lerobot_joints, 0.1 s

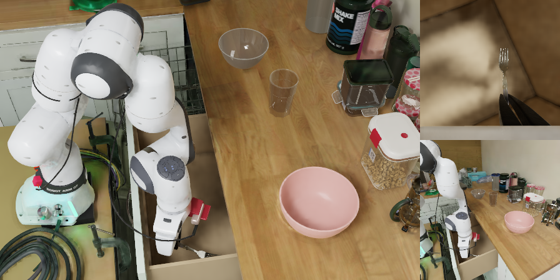R joints -33 19 11 -163 38 186 10, 269 -171 100, -1 -1 -100, -45 -89 1, 11. Camera 206 -950 1436, 13 65 -75, 98 -20 0
{"j1.pos": -32.7, "j2.pos": 19.5, "j3.pos": 10.6, "j4.pos": -162.7, "j5.pos": 38.2, "j6.pos": 186.2, "j7.pos": 10.5, "grip.pos": 14}

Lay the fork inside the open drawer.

{"j1.pos": -37.6, "j2.pos": 24.1, "j3.pos": 14.7, "j4.pos": -160.6, "j5.pos": 37.6, "j6.pos": 189.0, "j7.pos": 10.2, "grip.pos": 0}
